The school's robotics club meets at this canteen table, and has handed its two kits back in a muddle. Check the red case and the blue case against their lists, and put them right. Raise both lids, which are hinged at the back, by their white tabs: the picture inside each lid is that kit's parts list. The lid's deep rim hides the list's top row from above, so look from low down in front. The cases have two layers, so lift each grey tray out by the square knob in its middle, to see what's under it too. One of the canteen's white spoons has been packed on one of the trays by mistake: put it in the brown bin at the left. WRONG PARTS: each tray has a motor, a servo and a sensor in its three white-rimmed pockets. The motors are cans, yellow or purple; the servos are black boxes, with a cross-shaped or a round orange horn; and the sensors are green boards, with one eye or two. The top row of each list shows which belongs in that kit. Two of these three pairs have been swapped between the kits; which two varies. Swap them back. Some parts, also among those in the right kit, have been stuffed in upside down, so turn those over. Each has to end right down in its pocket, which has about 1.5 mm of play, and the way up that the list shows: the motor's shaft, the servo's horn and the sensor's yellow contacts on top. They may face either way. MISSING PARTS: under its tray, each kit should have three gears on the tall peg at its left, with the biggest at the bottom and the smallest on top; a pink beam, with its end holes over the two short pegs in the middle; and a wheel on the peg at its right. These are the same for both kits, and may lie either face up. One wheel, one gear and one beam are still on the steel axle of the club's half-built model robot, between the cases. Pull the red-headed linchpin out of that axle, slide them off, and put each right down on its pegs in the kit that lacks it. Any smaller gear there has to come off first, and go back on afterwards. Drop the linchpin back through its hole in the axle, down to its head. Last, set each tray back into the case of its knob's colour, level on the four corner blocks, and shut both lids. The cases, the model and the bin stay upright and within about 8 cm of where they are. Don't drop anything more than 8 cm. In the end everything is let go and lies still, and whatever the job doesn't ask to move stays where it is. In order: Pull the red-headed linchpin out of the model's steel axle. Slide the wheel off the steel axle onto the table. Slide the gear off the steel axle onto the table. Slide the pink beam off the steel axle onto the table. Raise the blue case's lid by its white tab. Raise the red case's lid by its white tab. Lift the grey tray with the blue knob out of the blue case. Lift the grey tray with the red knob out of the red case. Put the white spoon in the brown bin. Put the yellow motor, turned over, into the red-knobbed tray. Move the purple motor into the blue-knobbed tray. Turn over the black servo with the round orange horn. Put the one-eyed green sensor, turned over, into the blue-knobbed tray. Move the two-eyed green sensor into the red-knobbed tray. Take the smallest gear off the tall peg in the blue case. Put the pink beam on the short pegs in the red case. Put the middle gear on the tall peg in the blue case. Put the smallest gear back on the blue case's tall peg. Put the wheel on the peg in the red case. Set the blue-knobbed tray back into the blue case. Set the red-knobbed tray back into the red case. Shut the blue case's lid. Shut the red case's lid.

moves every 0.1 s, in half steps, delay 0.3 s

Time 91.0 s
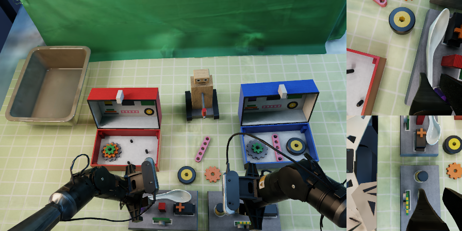C561 R520686290457590503504498600034 L468704299541591509519501402027

L504522500
L501516498
L499512497
L497510497
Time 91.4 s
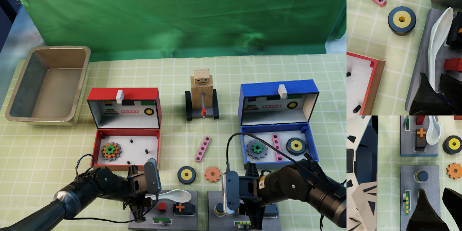C561 R520686290457590503504498600034 L469706299541591509519501402027

L497508497
L497508497
L497508497
L497506497
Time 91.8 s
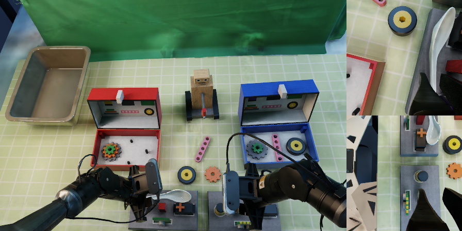C561 R520686290457590503504498600034 L469707299541591509519501402027

L498504499
hold
hold
hold
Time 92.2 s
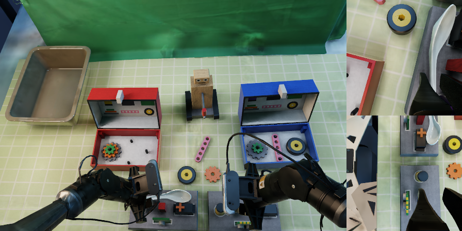C561 R520686290457590503504498600034 L469708299541591509519501402027

hold
R491518500 L500500500500500500474
R483538499500498500500 L500500500500500500474
R478550499 L500500500500500500489
R478554499 L500500500500500500491
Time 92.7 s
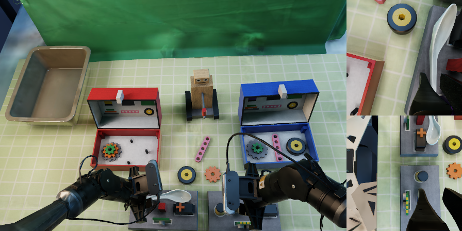C561 R519687290457590503504499600034 L469708299540591509519501402011

R485536500 L500478500500500500491
R494520499 L498456499500500500491
R498510499 L499430513505496498491
R499508497 L501414522509494495491
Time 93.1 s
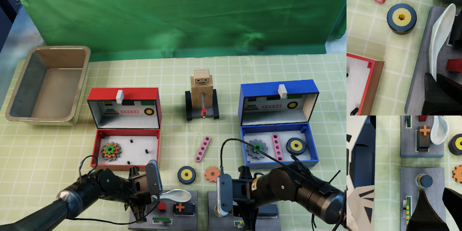C561 R517694290457590502503499600034 L469708299540591509520501402010

R500508496 L502408529511492494491
R500506496 L499410541515490491491
R501506498 L495416550519488491491
L494418557522486490491
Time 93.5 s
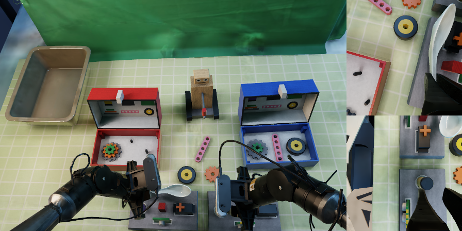C561 R516694290457590502503499600034 L470697302541590513521505402010

L496436542517490492491
L494436543516488494491
L490432548517486492491
L487422558519484491491
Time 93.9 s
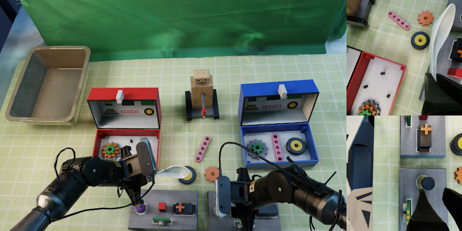C561 R516695290457590503504499600034 L469685310544586525528513405010

L489436545514486493491
L486436546514486493491
L481432548514484493491
L477426557514482493491
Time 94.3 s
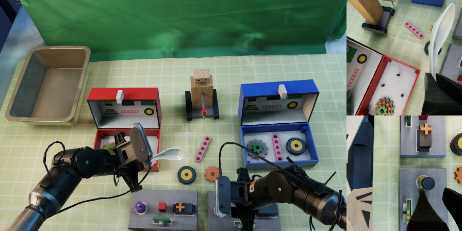C561 R516695290457590503503499600034 L468676319545582535536520409010

L480442544511486496491
L478446545509484495491
L472446549509482495491
L467440560509480495491
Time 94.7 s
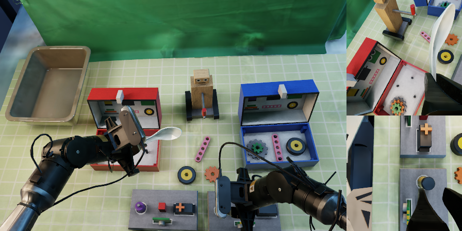C561 R516695290457590503503499600034 L466666327545577545544525414010

L473450545508484497491
L469454545506484496491
L462454551506480496491
L453448560507476494491
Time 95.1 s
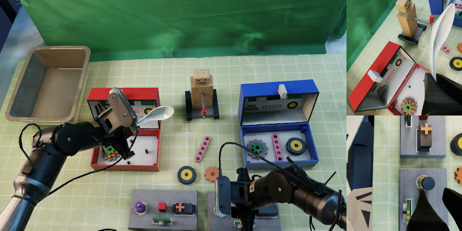C561 R516695290457590503503499600034 L462659335542574553552528419010

L464458547504482495491
L457464547503482497491
L449466550502478496491
L441464559502474496491
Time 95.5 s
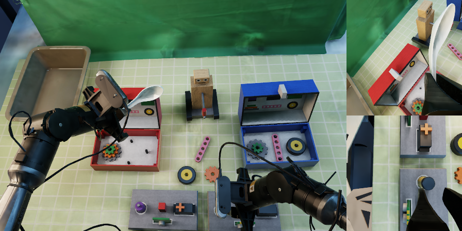C561 R516695290457590503503499600034 L456653344538571559561529426010

L454470545502480496491
L448478543500480496491
L440486546498478495491
L430486554498474495491
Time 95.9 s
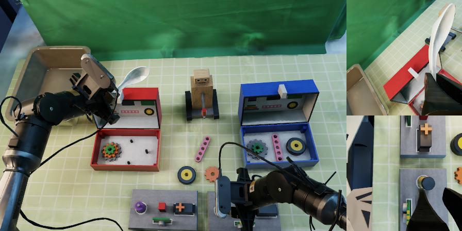C561 R516695290457590503503499600034 L449649352532570563569528433010

L445488539497480497491
L444494536497480497491
L435502537495478496491
L426506544494474495491
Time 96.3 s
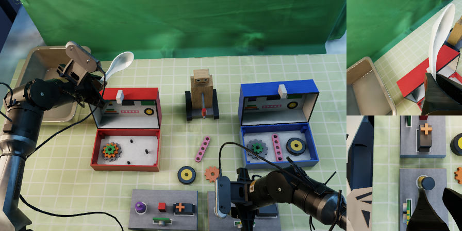C561 R516695290457590503503499600034 L440649360527571565577525442010

L441502533495480498491
L441508529495480498491
L434514530493480497491
L425520535492476494491
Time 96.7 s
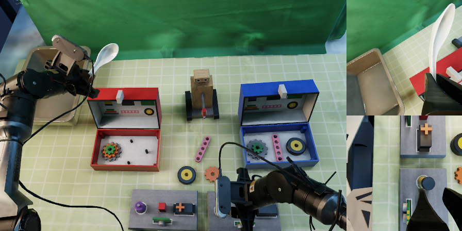C561 R516695290457590503503499600034 L430652367520573565585521451010

L439514523493482497491
L440516521493482497491
L436520522493482497491
L427526526492478494491
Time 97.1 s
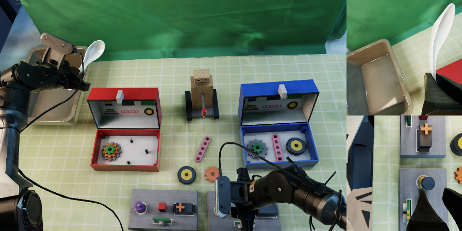C561 R516695290457590503503499600034 L421657371515576563589516459010

L442520518494482495491
L442522516493482497491
L437524518493482497491
L427530520493480497491
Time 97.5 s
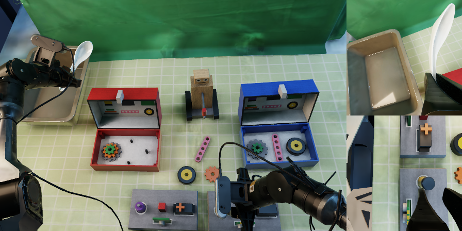C561 R516695290457590503503499600034 L411663375511579560594512467010

L440522512495484498491
L440524512495484498491
L437526513495484496491
L431534517494482495491
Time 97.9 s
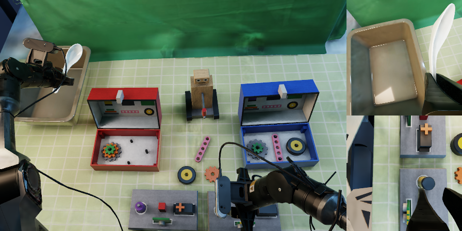C561 R516695290457590503503499600034 L402670378508582557596508475010

L442524511495484498491
L448522509495486498491
L450520508496486498491
L452518509497488497491
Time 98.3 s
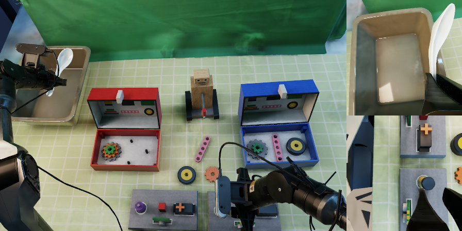C561 R516695290457590503503499600034 L393677381505584554598505483010

L456516506496488498491
L460510506498490499491
L472500505500494500491
L477498503500494500491
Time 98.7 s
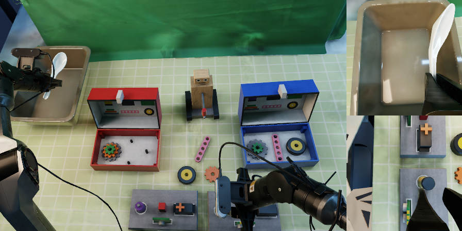C561 R516695290457590503503499600034 L386684383504586551599502489010

L478496501
L478496501
L478496501500494500491
L477496503
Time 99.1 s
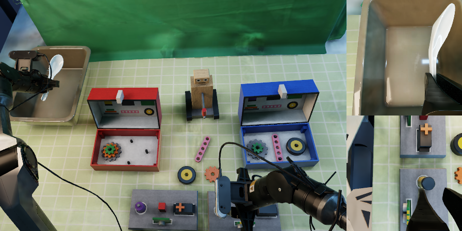C561 R516695290457590503503499600034 L384686384503586551600501491010

L479496504
L482492501
L486488498
L487484499
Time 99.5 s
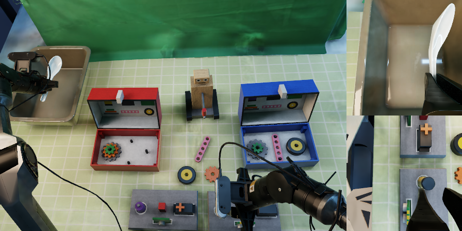C561 R516695290457590503503499600034 L382688385503587550600501493010

L489482500
L490482498
L490484498
L492486499
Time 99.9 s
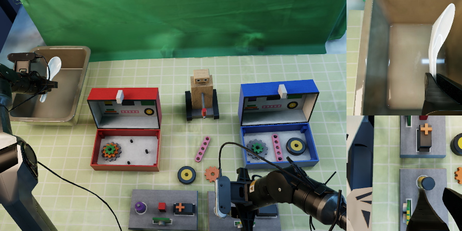C561 R516695290457590503503499600034 L381689385503587550600501493010

L494488499
L498492499
L500494500
L500496500
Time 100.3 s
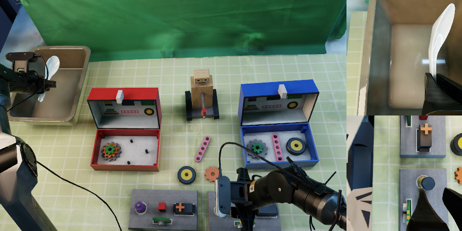C561 R516695290457590503503499600034 L380688385502586550600501493010

L500496500
L500496500
L500496500
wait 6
R496510500 L502512505
R491520500498498499500 L503524512
R484532502 L503544519
R481538503 L499564526
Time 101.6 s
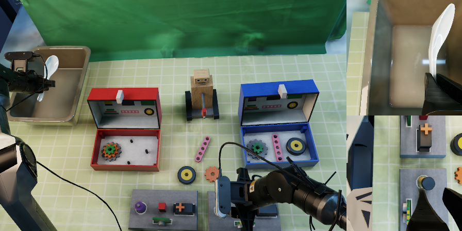C561 R516695290457590503503499600034 L380687385502586550600501494010

R484534502 L499582526
R486526502 L502584521
R490516502 L507572514
R495508502 L509562510
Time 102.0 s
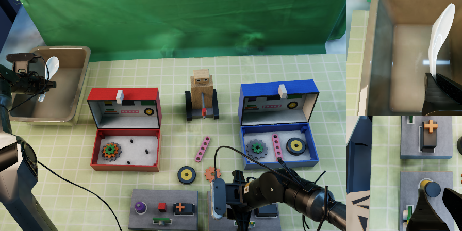C561 R514701290458591501503500600034 L378693387501586551600502495010

L509554509
L509550509
L510546507
L511542505
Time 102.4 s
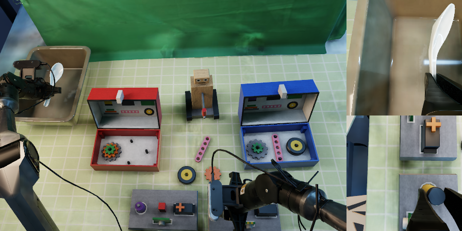C561 R513703290458591501503500600034 L378702388501586551600502495010

L511534505
L509534504
L509534504
L509538504
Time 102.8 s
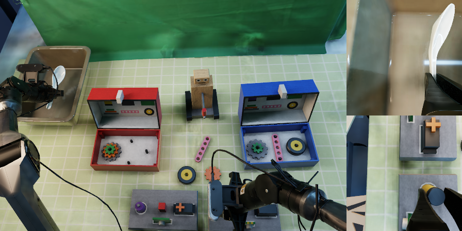C561 R513703290457591502503499600034 L378705388501586551600502495010

L509536504
L509532504
L510526502
L510524502
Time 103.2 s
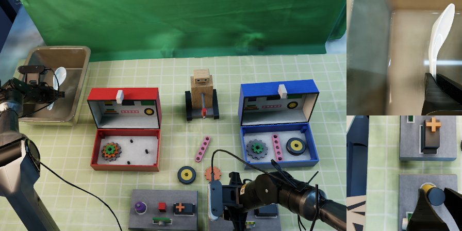C561 R513703290457591502503499600034 L378707388501586551600502495010

L510522502
L509520504
L509518504
L506512501
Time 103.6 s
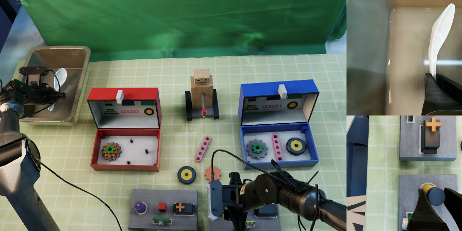C561 R513703290458591502503499600034 L379708388501586551600502495010

L503506499
hold
hold
hold
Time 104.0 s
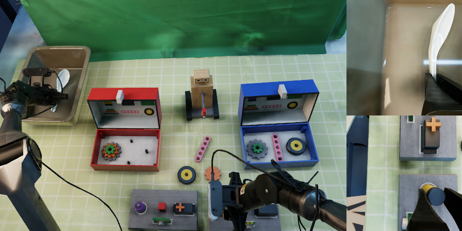C561 R513703290458591502503499600034 L380710388502586550600501494010

R500500500500500500466 L499498502500498500520
R500500500500500500466 L499498502500498500520
R500500500500500500478 L499500502500498500514
R500500500500500500478
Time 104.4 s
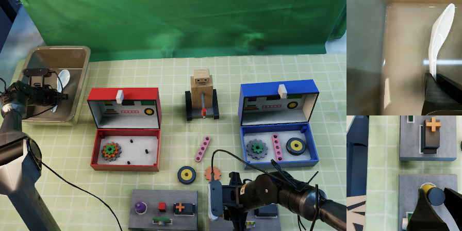C561 R513703290458591502503499600023 L380710388502586550600501494015

R500480500500500500478
R499458502
R500436500
R499418502
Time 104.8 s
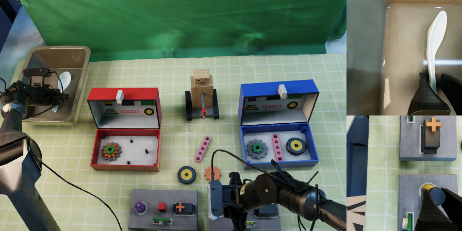C561 R513703290458591502503500600023 L380710388502586551600501495029

R500420500498504505490
R502426496492510507490
R499438493484518512490 L498498499
R498442495477526516490 L500496500
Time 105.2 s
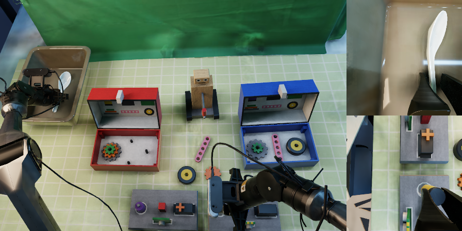C561 R512694290457590501503501600023 L380711388502586550600501495029

R495444496471530520490 L496476494
R494442495471532522490 L495454487
R493446497474528519490 L496428480
R493450497477526518490 L498408475
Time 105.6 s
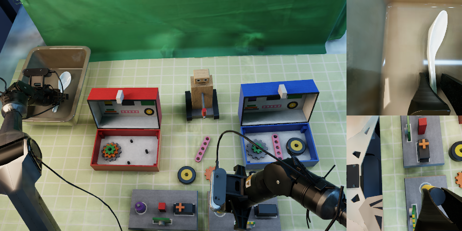C561 R512687289452587496515513598023 L379711388501586550600501495029

R494454499479522517490 L499400473
R494454499480522515490 L502402470
R494454499480520515490 L509406469500498496500
R495452502480522515490 L514406469499498493500
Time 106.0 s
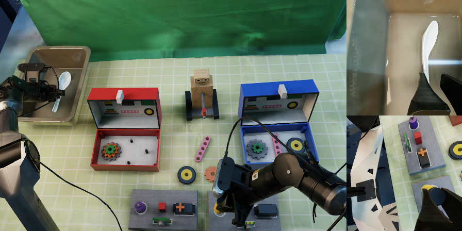C561 R512682289443582492528529591023 L380699387501586551600502494029

R495454502482520516490 L537424477501498487500
R495454502482520516490 L560442483502496481500
R495454502484518517490 L577456490504496477500
R496460500487514514490 L574472491502498477500
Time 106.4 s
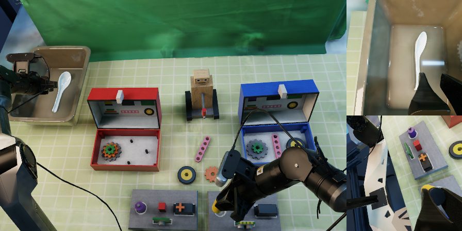C561 R511677289436576489538543582023 L382684383503585552600499496029

R496460500487514514490 L579474489502498477500
R497460501485516513490 L583470487501498474500
R497458501483518514490 L590464485502496470500
R498464499486514511490 L569470487502498477500
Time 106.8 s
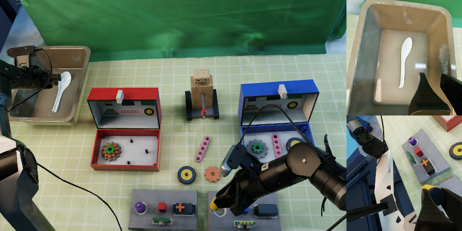C561 R510674290431571489542552574023 L393679383510583554599489498029

R498462499486514511490 L571470484500498476500
R497460501485514513490 L577468480501498474500
R497458503482518516490 L589466476500496471500
R497462501488512512490 L571472479499498478500
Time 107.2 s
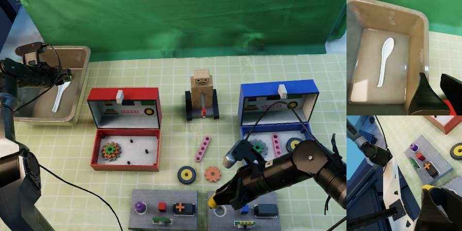C561 R510671291426567490546561565023 L404674382518581556597478500029

R497462501488512512490 L569470478500498476500
R497462501485514513490 L572468475499498473500
R497458503482518516490 L586464470498496471500
R498462499487514514490 L568470476497498477500
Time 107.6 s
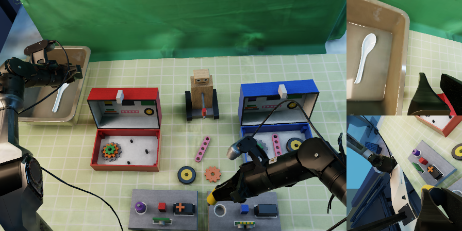C561 R509668292423563491548567556023 L414670380525578557595468502029

R498464499486512511490 L567470473497498477505
R500464500484514512490 L571468468496498474505
R499462502481516513490 L583466462496498470500
R499464502488512512490 L566470470498500475500
